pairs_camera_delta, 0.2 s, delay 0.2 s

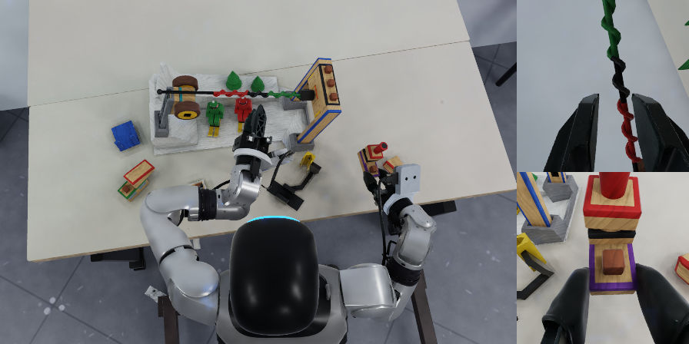R 253 3 980, -36 -65 66, 92 -13 37, 31. L -3 -122 902, 15 -94 31, -46 21 86, 24. Camera 1013, 0 -31 -95

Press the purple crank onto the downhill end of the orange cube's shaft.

R: position x=-13 y=-36 z=-8 rotation rx=-5.0 ry=-17.9 rz=+8.9 grip=-14 | L: position x=+0 y=+0 z=+0 grip=+1
